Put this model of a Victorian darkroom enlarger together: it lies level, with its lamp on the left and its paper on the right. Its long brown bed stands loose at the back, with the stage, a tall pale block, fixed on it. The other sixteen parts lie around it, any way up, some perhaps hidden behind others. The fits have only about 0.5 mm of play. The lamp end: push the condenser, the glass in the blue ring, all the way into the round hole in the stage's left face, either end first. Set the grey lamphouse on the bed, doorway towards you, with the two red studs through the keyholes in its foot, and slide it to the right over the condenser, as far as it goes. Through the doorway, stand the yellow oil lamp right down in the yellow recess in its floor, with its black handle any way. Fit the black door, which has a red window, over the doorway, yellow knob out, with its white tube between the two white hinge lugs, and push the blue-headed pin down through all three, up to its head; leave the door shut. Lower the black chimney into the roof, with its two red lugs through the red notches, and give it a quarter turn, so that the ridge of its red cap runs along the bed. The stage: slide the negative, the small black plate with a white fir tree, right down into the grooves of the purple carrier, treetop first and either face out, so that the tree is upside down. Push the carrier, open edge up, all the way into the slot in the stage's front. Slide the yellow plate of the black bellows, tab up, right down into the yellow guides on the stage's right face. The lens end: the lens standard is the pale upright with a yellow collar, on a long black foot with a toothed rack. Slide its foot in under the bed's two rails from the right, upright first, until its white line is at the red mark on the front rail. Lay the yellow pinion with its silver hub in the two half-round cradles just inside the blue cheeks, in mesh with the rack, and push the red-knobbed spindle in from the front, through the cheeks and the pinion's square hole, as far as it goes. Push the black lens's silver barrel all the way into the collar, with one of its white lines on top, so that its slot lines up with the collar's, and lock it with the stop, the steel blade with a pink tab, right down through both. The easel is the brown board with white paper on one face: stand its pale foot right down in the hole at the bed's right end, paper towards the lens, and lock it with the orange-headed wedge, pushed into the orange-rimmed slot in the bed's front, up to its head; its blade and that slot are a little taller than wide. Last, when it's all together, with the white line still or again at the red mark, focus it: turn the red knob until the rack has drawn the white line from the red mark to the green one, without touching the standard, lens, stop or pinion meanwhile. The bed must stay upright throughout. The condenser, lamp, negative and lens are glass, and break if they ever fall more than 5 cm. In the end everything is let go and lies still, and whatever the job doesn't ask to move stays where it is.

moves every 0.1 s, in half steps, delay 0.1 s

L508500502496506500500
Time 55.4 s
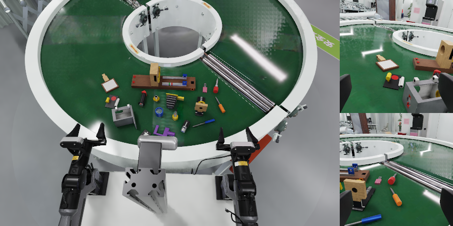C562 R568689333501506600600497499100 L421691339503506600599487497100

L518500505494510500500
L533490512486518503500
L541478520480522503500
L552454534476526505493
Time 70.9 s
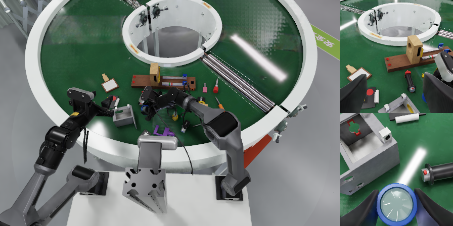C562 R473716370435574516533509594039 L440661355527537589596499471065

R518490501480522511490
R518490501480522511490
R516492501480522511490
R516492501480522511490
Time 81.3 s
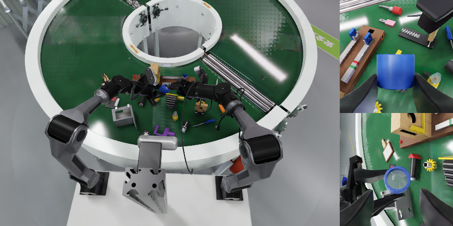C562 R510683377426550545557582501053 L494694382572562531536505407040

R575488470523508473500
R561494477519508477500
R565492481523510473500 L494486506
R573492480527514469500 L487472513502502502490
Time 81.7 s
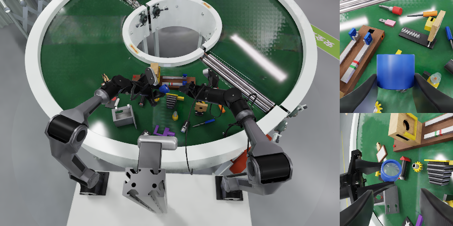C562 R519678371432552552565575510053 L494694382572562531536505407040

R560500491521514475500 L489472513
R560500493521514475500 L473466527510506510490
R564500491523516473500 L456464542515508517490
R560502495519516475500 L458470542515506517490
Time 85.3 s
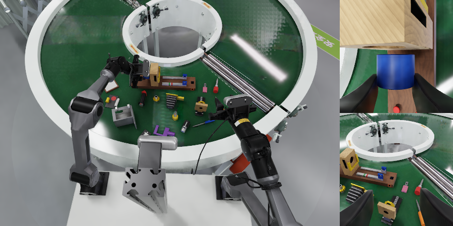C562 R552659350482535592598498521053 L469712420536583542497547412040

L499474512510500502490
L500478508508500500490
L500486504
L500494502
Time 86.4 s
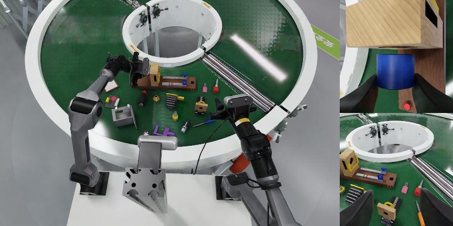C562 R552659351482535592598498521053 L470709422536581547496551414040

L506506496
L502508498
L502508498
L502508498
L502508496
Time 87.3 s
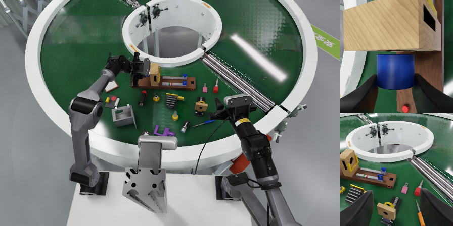C562 R552659351482535592598498521053 L470709422536581546497550414040

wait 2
L502502498
hold
L504502498
L504502500
L506502500
L506500500
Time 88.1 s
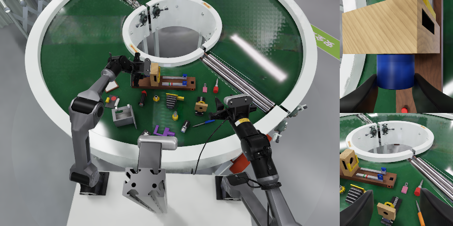C562 R552659351482535592598498521053 L471710421536581545497550413040

L506500500
L506500502
L506500502
L506500502
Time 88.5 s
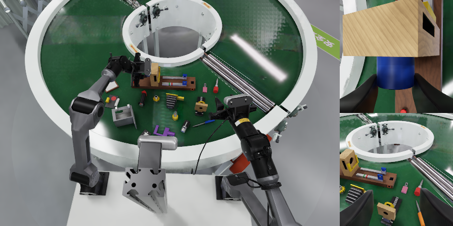C562 R552659351482535592598498521053 L472709421537581545498549413040

hold
hold
hold
hold
hold
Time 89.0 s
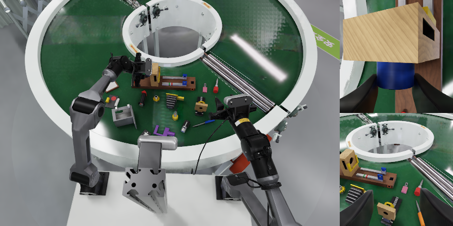C562 R552659351482535592598498521053 L473709421537581545498550413040

hold
hold
hold
L502502500500498500508
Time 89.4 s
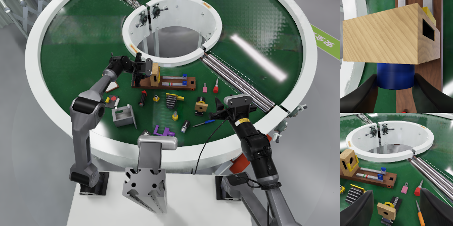C562 R552659351482535592598498521053 L473709421536581545497550413040

L508500500
L512500499
L514500499
L514500499
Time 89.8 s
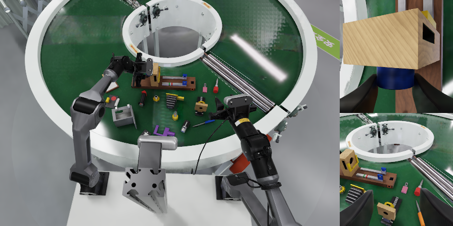C562 R552659351482535592598498521053 L474709421536581546498550413040

L514500499
L512500499
L508500500
L504500500
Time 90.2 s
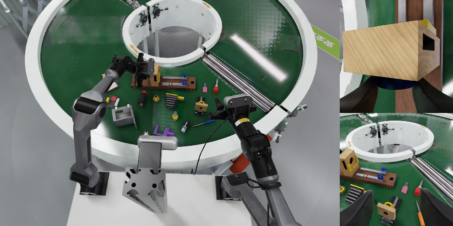C562 R552659351482535592598498521053 L475709421536581546498550413040

hold
hold
L500502500500500500490
L498502498
L498500498500500500515
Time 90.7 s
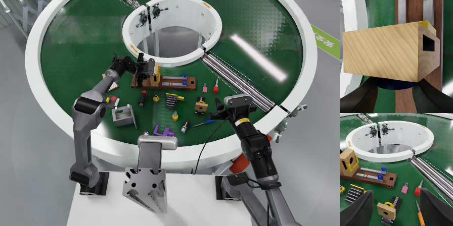C562 R552659351482535592598498521053 L475709421536581546498550413040

L498502498498500500515
L498502498498500500510
hold
L496502500
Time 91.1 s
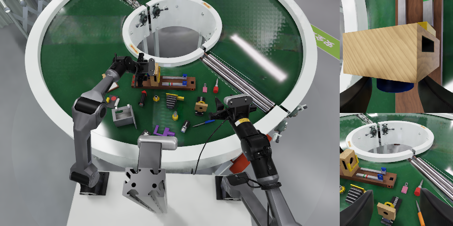C562 R552659351482535592598498521053 L476709421536581546498550413054

L496502500
hold
hold
hold
hold
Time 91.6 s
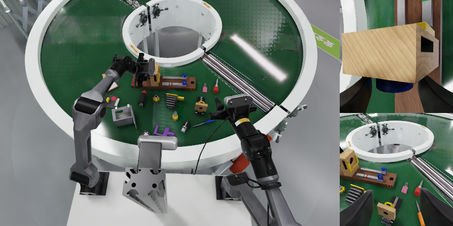C562 R552659351482535592598498521053 L476709421536582545497549413054

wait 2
L490500500
L482502499
L474502499
L476502497
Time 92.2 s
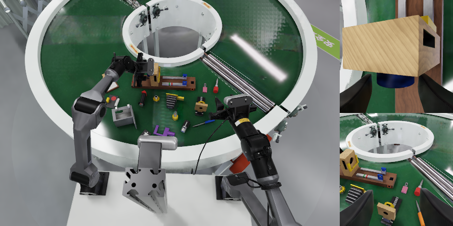C562 R552659351482535592598498521053 L474710421536582545498549413054

L480498497
L488494497
L496494494
L500496494500502500475
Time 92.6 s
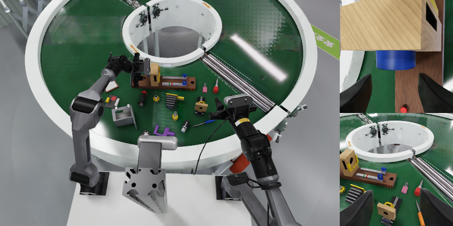C562 R552659351482535592598498521053 L470710422535582545498549413054

L502496492500502500475
L502496494500502500487
L502496494
L502498494
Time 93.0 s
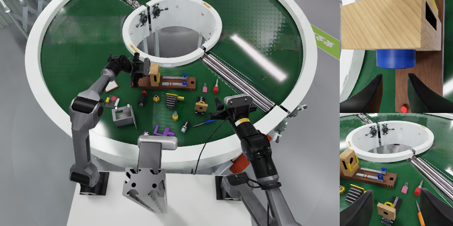C562 R552659351482535592598498521053 L470710422535582545498549413030

L502498494
L502500496
L508500498
L514500499
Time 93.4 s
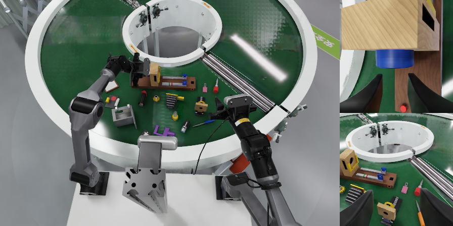C562 R552659351482535592598498521053 L470710421536582545497549413029

L514500499
L516500499
L516500501
L512500503
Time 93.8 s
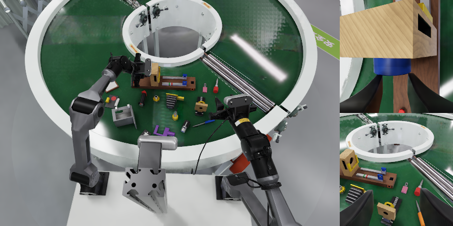C562 R552659351482535592598498521053 L472710420536582544497548413029

L506500506
L504500506
L504500506
L504500506
L504500506
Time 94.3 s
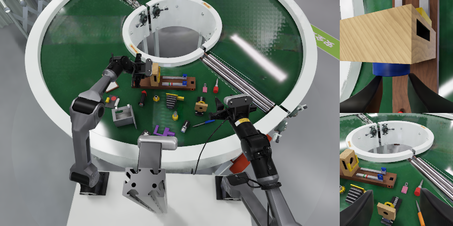C562 R552659351482535592598498521053 L473710420536582544497548412029

L504500506
L504500506
L502498504
L504496504
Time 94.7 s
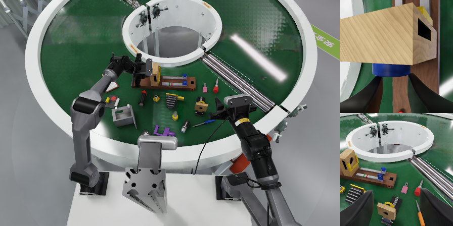C562 R552659351482535592598498521053 L473710421535583544497548412029

L502496502
L502496502
L502496502
L502496502
L502496502
L502496502
L502498502
L502498502
L494486492
L485474485500500500500
L474454467
L464436452
L451456432488498499500
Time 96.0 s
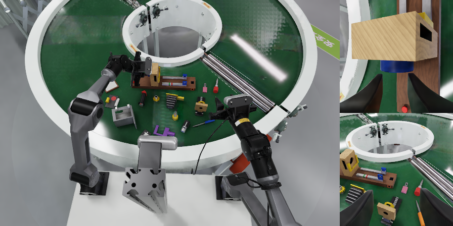C562 R552659351482535592598498521053 L472704419536581547498551414029

L442484419478498497500
L438506413474498495500
L438518411472498493500
L438520411470496491500
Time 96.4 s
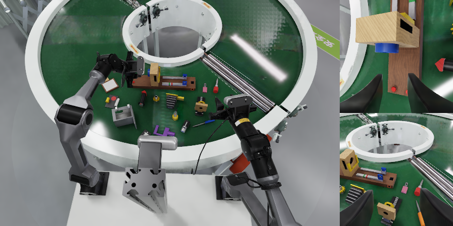C562 R552659351482535592598498521053 L465696409538581544501547412029

L440522411467496490500
L457526434474498493500
L461530430474498491500
L460536418469496487500
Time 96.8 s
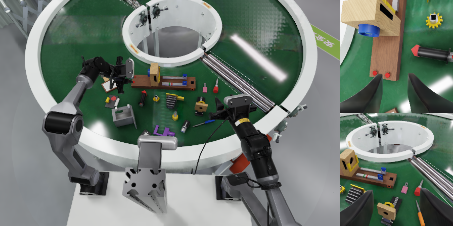C562 R552659351482535592598498521053 L457694399541583539508539408029

L455538404465494484500
L466536426469496489500
L472538423469496487500
L476544413467496484500
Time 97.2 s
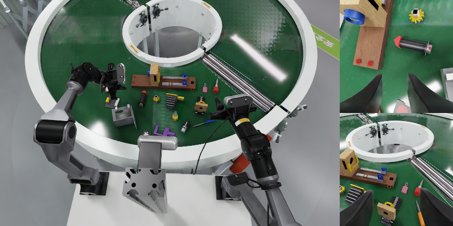C562 R552659351482535592598498521053 L451694389544583535515532406029

L473550397463494480500
L482544419467498484500
L490548416467500482500
L496554408467498480500
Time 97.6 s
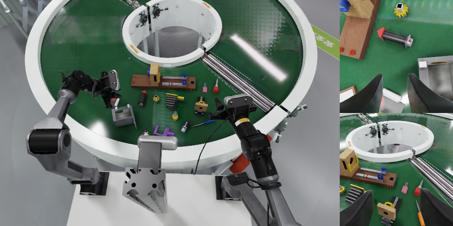C562 R552659351482535592598498521053 L446696379547582532523523405029

L497560398463498478500
L502552416467502480500
L506550426469504481500
L509552430471506481500
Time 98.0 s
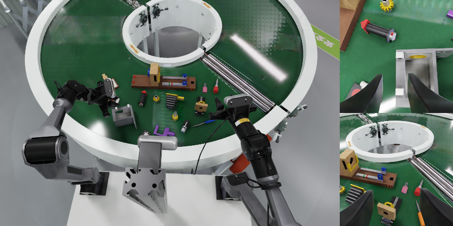C562 R552659351482535592598498521053 L443700370551581529529516405029

L511552429471506483500
L511548433473508483500
L511544441473508483500
L514538449475508485500
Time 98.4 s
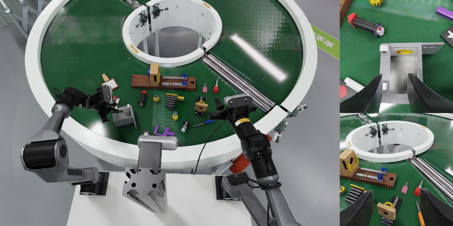C562 R552659351482535592598498521053 L443703364553581527529512405029

L512536451475508485500
L510536453475508485500
L508538454475508485500
L508538452475508485500
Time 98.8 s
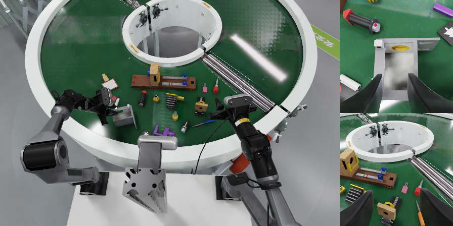C562 R552659351482535592598498521053 L442705362553581526529511405029

L510538451475508483500
L512534455477508483500
L516528459477508485500
L520526459477508485500
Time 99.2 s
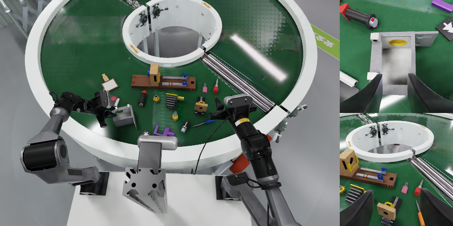C562 R552659351482535592598498521053 L440707361553581526529511405029

L520526461477508485500
L518526461475508485500
L518526461475508485500
L518522465477508485500
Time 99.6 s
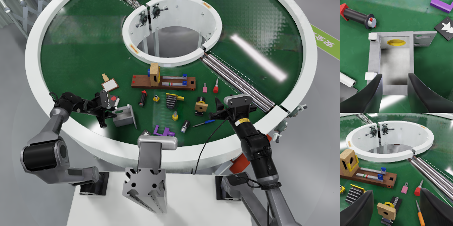C562 R552659351482535592598498521053 L441707360554581524529509405029

L515516471483506489500
L511506481490504492500
L506502490494502496500
L504500494
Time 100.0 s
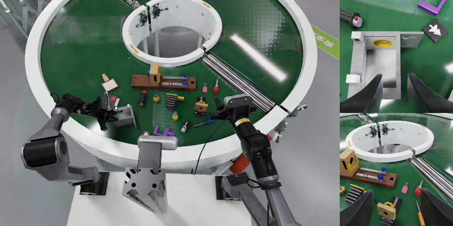C562 R552659351482535592598498521053 L442710357558579517527500404029

hold
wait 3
L508512502
L518524503
L524536507
